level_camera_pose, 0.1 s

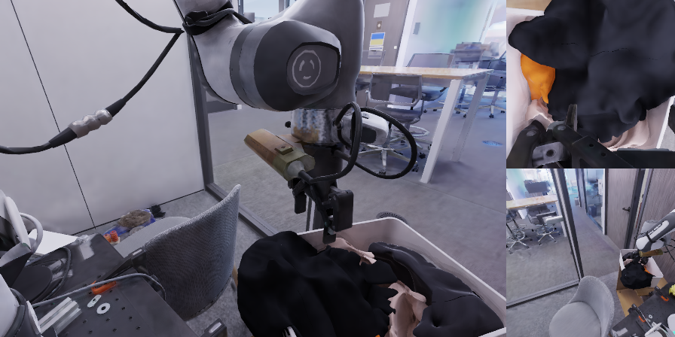R 99 282 360, 0 100 1, -35 -1 94, 88. Camera 545, -1 42 91, 100 3 0
R525570340500600501465499594088

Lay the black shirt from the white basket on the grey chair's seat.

R524583340500600500465500594088
